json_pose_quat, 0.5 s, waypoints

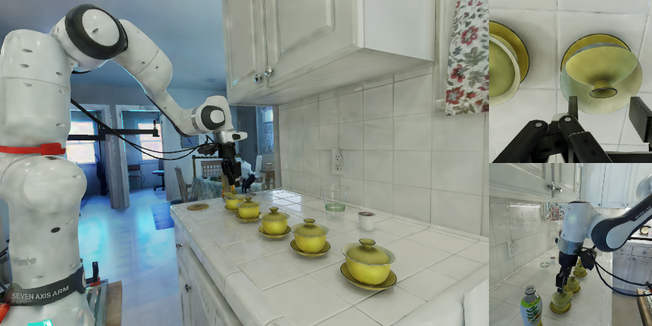R 551 232 115, 16 -1 -99, -1 100 -1, 50. Camera 149 -623 280, 47 88 -9, 88 -47 -5
{"arm": {"position": [0.551, 0.232, 0.115], "rotation": [0.082, -0.008, 0.997, -0.006], "gripper": 0.050}}

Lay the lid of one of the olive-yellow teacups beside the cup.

{"arm": {"position": [0.561, 0.237, 0.113], "rotation": [0.060, -0.017, 0.998, -0.001]}}
